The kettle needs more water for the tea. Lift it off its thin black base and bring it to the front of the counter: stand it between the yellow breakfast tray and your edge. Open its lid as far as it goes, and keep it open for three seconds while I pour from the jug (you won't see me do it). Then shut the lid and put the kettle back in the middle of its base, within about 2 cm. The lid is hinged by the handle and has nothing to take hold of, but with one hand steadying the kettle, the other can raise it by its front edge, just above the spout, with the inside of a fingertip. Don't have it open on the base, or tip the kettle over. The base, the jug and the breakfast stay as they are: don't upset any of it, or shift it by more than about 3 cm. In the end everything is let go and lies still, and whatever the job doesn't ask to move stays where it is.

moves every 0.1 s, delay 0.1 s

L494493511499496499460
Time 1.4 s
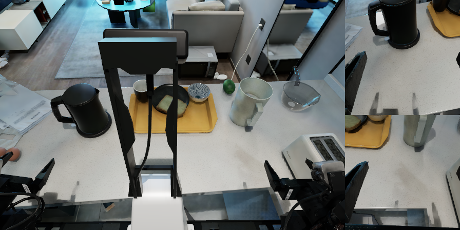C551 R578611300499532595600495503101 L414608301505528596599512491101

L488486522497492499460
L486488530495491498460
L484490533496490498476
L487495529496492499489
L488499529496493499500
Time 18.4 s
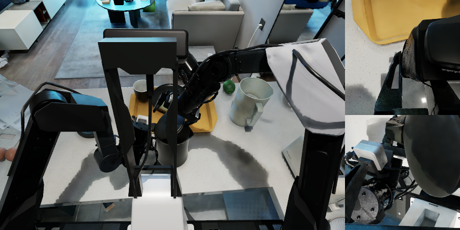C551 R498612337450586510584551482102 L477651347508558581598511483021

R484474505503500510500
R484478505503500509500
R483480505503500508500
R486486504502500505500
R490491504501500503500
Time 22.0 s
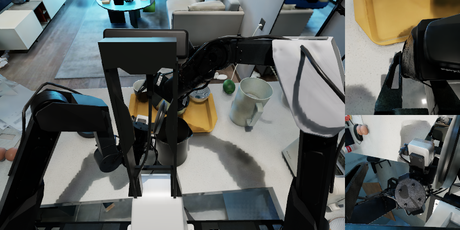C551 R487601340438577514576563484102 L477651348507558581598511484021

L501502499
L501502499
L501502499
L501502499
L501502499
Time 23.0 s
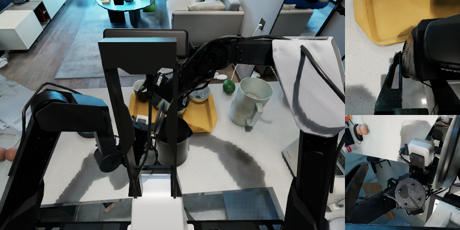C551 R487601340438577514576563484102 L477651348507558581598511484021

L501502499
L501502499
L501502499
L501502499
L501502499
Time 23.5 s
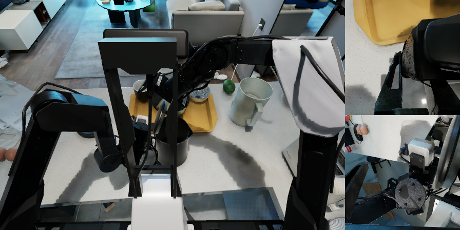C551 R487601340438577514576563484102 L477651348507558581598511484021

L501502499
L501502499
L501502499
L501502499
L501502499
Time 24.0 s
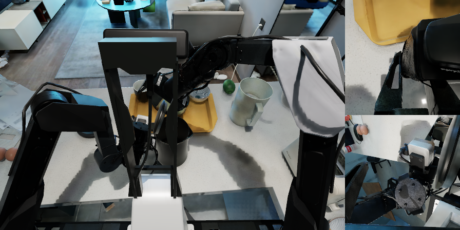C551 R487601340438577514576563484102 L477651348507558581598511484021

L501502499
L501502499
L501502499
R511509498499500498500 L501502499
R522519496499500496500 L501502499
R531527496499501494500 L501502499
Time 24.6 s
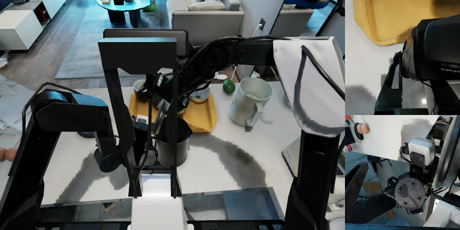C551 R488602338437576512575564485102 L477651348508558581598511483021

R537531499499502492500 L499502499
R536528500499502492500 L499502499
R538523500500503494500 L499502499
R541519499500503495500 L499502499
R541516498500503496500 L499502499
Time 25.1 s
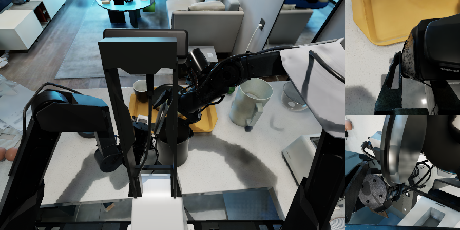C551 R502613335441580510579559485102 L477651348508558581598511483021

R539520499501503496500 L499502499
R540525498500503496500 L499502499
R538526498499503496500 L499502499
R534531498499503495500 L499502499
R528532499500503496500
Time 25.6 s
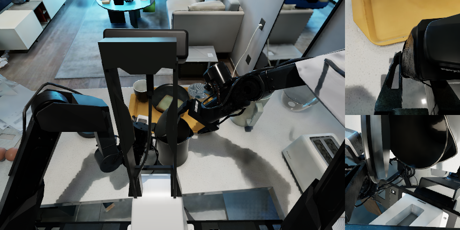C551 R516621333441580511579560485102 L477651348508558581598511483021

R525531498499503496500
R521524499499502496500
R517521500499502496500
R513519501500502496500
R512519501499502496500
